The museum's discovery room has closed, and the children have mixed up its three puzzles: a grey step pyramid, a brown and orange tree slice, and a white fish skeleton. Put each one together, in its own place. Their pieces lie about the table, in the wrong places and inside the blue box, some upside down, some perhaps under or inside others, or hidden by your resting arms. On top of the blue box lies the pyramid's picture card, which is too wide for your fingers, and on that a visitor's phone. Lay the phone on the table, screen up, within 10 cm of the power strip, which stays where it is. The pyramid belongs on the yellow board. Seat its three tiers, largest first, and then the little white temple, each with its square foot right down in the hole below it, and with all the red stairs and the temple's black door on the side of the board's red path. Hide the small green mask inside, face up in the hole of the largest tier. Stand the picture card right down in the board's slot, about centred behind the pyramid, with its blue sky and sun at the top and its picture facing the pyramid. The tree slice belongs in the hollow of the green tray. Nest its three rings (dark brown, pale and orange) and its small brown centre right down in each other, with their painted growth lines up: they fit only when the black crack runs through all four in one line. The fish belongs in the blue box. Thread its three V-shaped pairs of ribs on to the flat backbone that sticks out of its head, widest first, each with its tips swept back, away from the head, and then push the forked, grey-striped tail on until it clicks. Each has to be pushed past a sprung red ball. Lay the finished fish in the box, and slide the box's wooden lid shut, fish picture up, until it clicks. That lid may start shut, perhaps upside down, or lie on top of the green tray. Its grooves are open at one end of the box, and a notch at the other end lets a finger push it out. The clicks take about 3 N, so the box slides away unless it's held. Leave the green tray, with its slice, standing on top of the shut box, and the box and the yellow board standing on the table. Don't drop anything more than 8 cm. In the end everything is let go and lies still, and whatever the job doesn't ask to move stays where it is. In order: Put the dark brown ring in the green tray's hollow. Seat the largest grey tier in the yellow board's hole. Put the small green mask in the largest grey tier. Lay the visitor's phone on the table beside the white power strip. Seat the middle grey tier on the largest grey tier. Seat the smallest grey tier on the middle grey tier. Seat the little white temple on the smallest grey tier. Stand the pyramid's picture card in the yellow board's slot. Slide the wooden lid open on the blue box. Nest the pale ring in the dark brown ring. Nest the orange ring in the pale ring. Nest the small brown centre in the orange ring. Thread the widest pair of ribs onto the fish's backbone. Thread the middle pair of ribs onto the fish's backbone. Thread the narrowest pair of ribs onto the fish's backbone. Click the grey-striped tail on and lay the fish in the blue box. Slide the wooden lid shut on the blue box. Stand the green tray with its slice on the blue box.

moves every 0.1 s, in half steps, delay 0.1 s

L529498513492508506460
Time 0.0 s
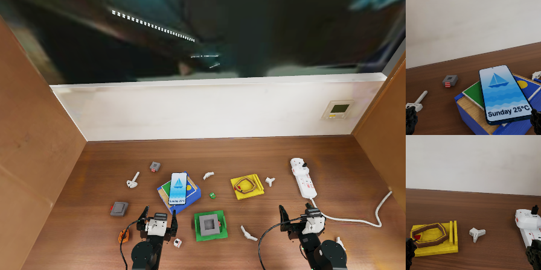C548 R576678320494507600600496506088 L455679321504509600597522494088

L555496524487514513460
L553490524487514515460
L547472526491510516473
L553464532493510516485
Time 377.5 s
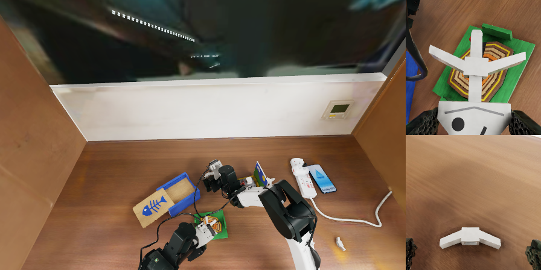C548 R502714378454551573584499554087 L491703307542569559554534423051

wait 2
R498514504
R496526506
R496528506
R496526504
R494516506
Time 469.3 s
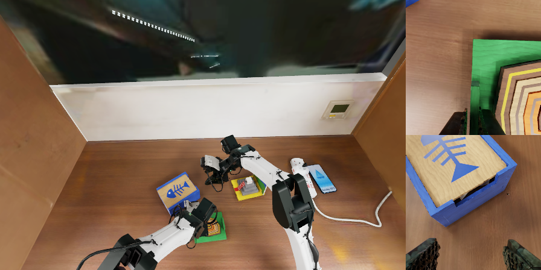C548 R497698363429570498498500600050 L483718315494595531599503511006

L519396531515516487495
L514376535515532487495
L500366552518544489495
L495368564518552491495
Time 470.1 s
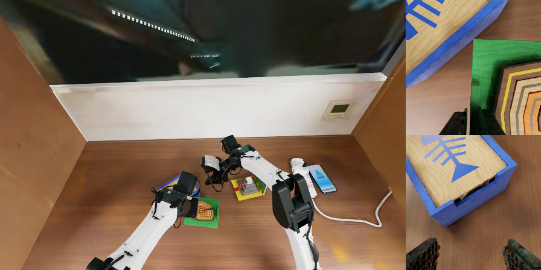C548 R497698363429570498498500600050 L476694328504595532599501484006

L487450563508550496495
L487446567512544495495
L485448571512546495495
L483452573510548496495
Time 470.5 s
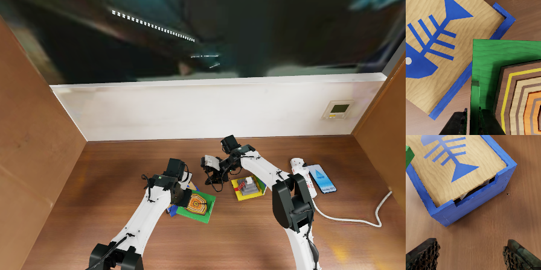C548 R497698363429570498498500600050 L472691336510595528594501465006

L485458569512542493495
L483462571514546493495
L481462573512548493495
L483464569512542495495
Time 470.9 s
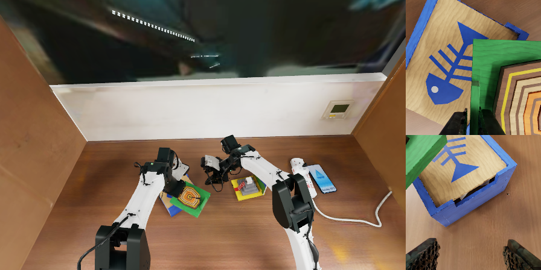C548 R497698363429570498498500600050 L466690346515596525586500448006

L481468571514544495495
L479472575512546495495
L481472571514540493495
L485484563514540493495
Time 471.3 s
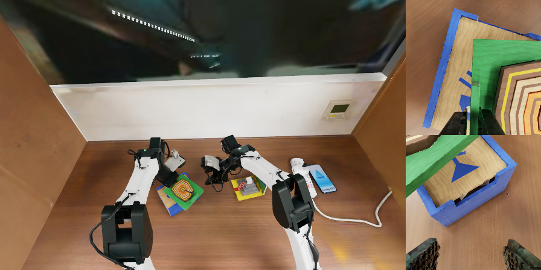C548 R497698363429570498498500600050 L460690356520596521575499433006

L490486552512538493495
L492488548512534493495
L494488544512528493495
L498482534512522493495
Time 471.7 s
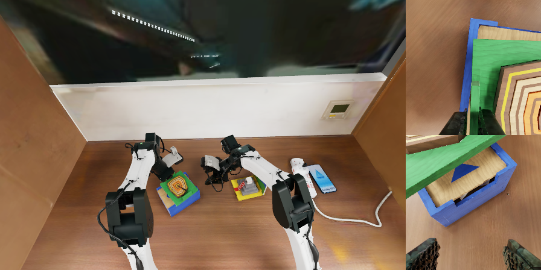C548 R497698363429570498498500600050 L457694364524596518563499422006

L503482524512514493495
L507484516512510495495
L506488510508506496495
L506494508508504496495
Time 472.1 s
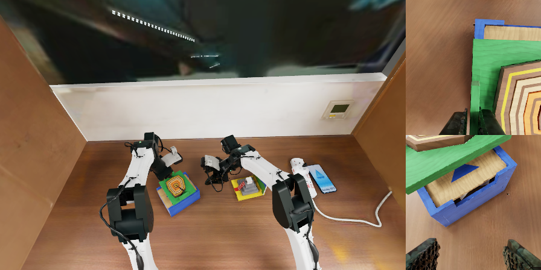C548 R497698363429570498498500600050 L456695366525595517557500418006

L506500504506502496495
L506506500504500496495
L506500498
L506492500504500494495
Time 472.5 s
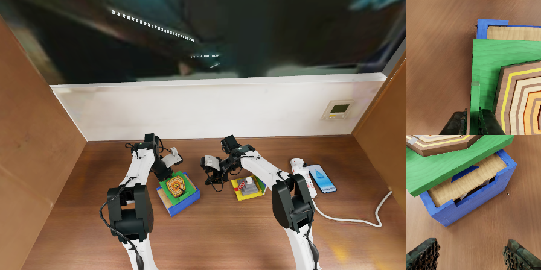C548 R497698363429570498498500600050 L456697366525595518557501418006

L506488502504500496495
L504486504504500496495
L504486504504500496495
L506486504504500496495
L506486504504500496495
L504486504504500496495
L504488502
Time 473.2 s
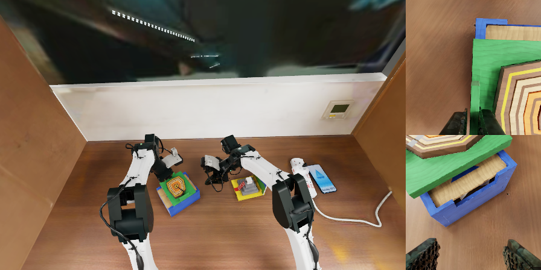C548 R497698363429570498498500600050 L456697366525595518557501418006

L502488502
L500488502
L498490502
L498490502
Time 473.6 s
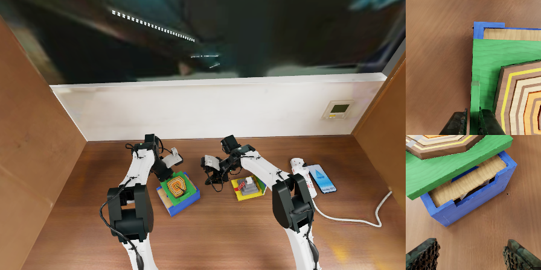C548 R497698363429570498498500600050 L457697366527595518557500418006

L498490502
L500490502
L500490502
L500490502
L500492502
L500496502
hold
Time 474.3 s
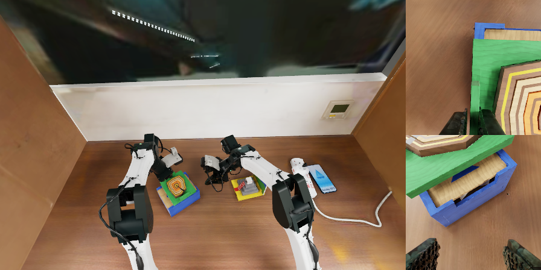C548 R497698363429570498498500600050 L457696366527595519557501418006

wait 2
L500506500
L500512500
L500514498
L500520492
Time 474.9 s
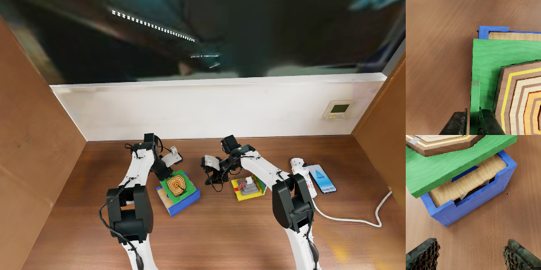C548 R497698363429570498498500600050 L456696367526594521557503418006

L501528488
L501528486494500500495
L501530484492500500495
L499528486492500500495
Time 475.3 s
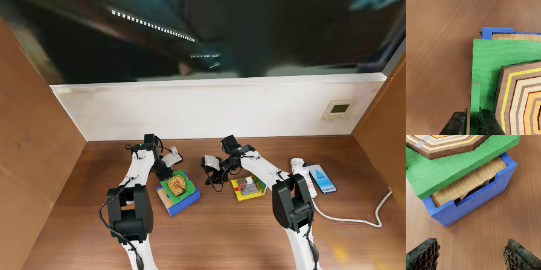C548 R497698363429570498498500600050 L456697368526594522557503418006

L499528486492500500495
L501530486492500500495
L501530486492500500495
L501528484492500500495
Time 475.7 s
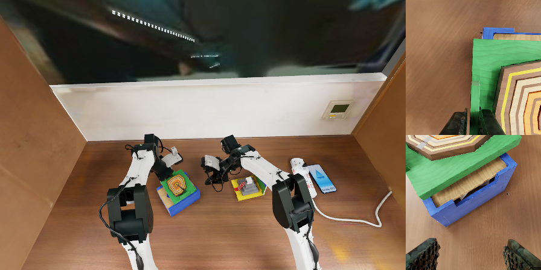C548 R497698363429570498498500600050 L456697368526594523557504418006

L501528484492500500495
L501526484492500500495
L499520488494500500495
L500512494
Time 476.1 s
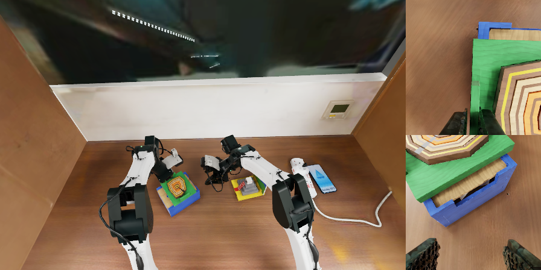C548 R497698363429570498498500600050 L456699367526594521557502418006

L500508496
L500506498
L498506500
L500504500
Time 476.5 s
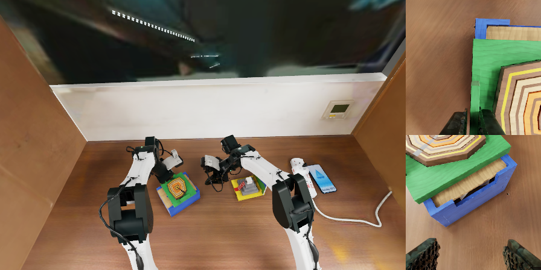C548 R497698363429570498498500600050 L456700366526594520557502418006

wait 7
L500502500498500500514
L500502500498500500508
L500502500498500500505
hold
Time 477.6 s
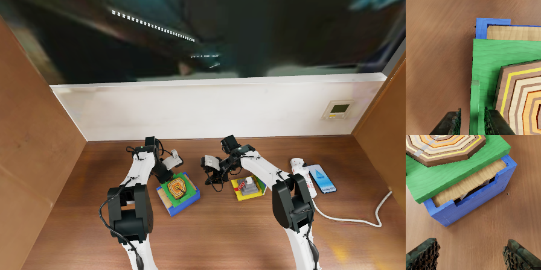C548 R497698363429570498498500600050 L456700366526594520557502418015

hold
hold
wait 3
L500500504
L500498504
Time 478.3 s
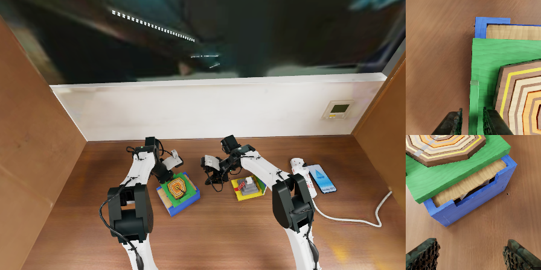C548 R497698363429570498498500600050 L456701366526594520557501418014

L498496504
L498498504
hold
hold
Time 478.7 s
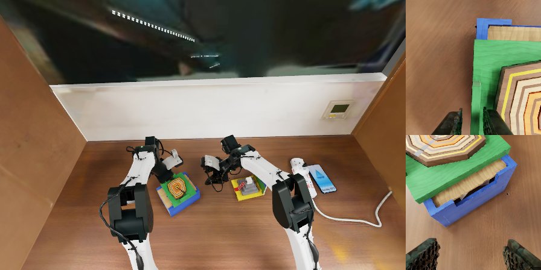C548 R497698363429570498498500600050 L456700366526594520557501418014

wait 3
R507498472500508496500 L500478504506500500500
R515496443500518492500 L498454508512500501500
R521492433497522488500 L498442510514500501500
R523482431497524488500 L498436504514500501500
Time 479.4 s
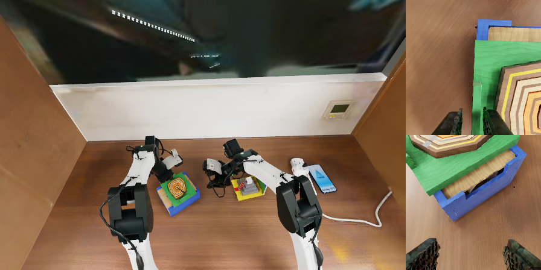C548 R499699358430571502502500600050 L456699367526594520557502418014

R527488431497526488500 L498430498512500501500
R533498432495526486500 L498428496512500501500
R535498432495528486500 L498426498512502501500
R537498432495528488500 L498426498514502499500
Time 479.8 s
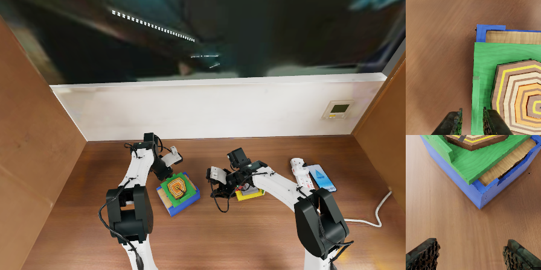C548 R504695345434574509513500599050 L456694366526594520557502418014

R537498434495528488500 L498428498514504499500
R537500436495528486500 L483434477510504500500
R537502434495528486500 L468440459508504500500
R539506432495528484500 L458442448506502500500
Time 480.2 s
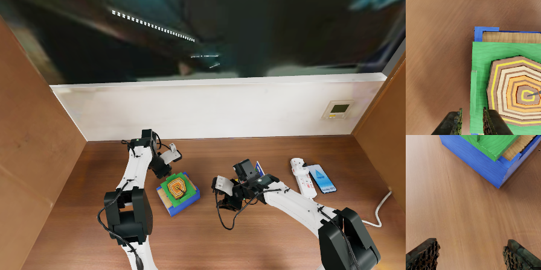C548 R509694334438577514523501597050 L456689365526594520556502417014

R528506457495522488500 L470454459508504498500
R530506461495522488500 L468460453506504498540
R534510452495522488500 L461466444504506498540
R534508444495522486500 L455468438504504498525
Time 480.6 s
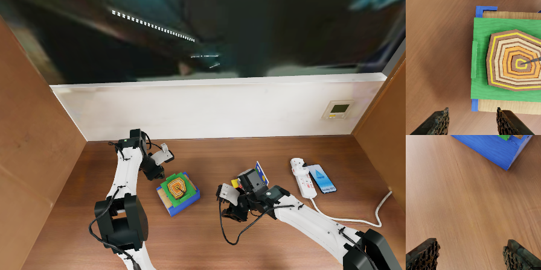C548 R515692324443580519534501594050 L448682359525595521558502418044

R524500465500516490500 L459468444506506500507
R517502487500512494500 L472472449506508498500
R516508495500508494500 L478478455506508498500
R514512495498506494500 L484482461504506498500
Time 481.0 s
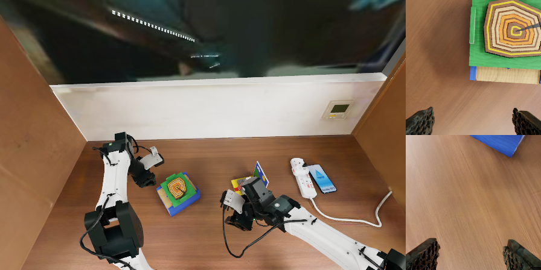C548 R518690318446581523539500592050 L440679352525595521558503419060

R512510497500504494500 L490484466504506498500
R508510500500504496500 L495492474502504498500
R508512500498504494500 L495498480
R508512500498504494500 L495504482
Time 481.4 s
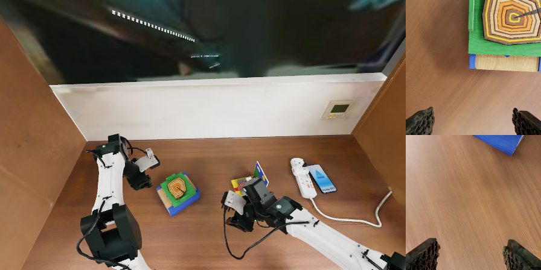C548 R519690317446581523540500592050 L437678350525595521557503418060

R506512502498504494500 L495508482498502496500
R504510502 L495510482
R504508502 L495510486
R502508500 L499510488
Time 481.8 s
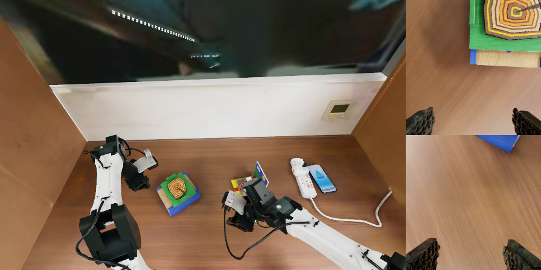C548 R519690317447582524541500591050 L435678349525595520557503418060

R500506500 L503510488
R500506500 L505510488
R498506500 L505510488
R498504498 L505510488
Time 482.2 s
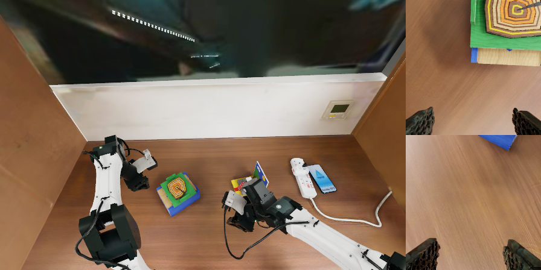C548 R520691317448582524542500591050 L435678349525595520557503418060

L506506490
L504502494
L502498496
L500496498
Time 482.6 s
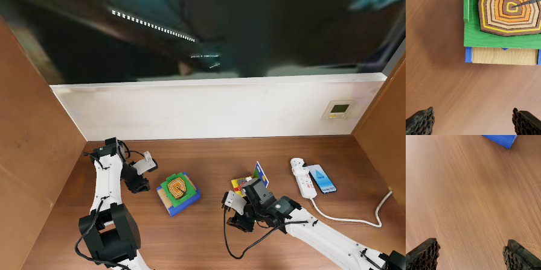C548 R520691317449582524542500591050 L435680347527595518557500418060

L500494498
L500494500
L500494500
L500494500
L500494500
L500494500
hold
